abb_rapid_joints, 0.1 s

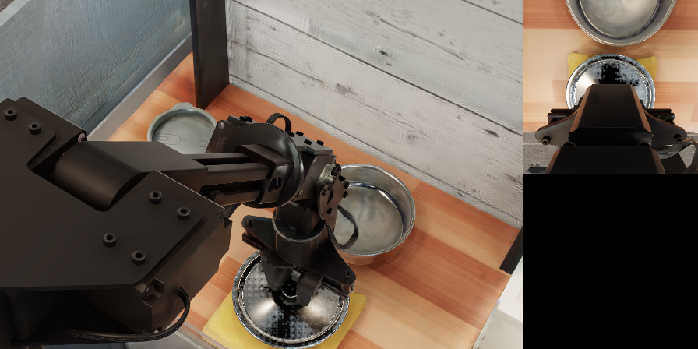R joints 3 13 36 -1 41 1, 256 17 41, 1 0 -100, 6 -100 0, 16. Camera 2 -137 628, 45 33 -83, 59 -80 0
MoveAbsJ [3.2,13.3,36.0,-0.9,40.7,1.0], vmax, fine, tool0;
g_MoveTo 15.6;

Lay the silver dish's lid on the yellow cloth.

MoveAbsJ [3.5,14.7,36.4,-1.2,39.6,1.7], vmax, fine, tool0;
g_MoveTo 0.0;
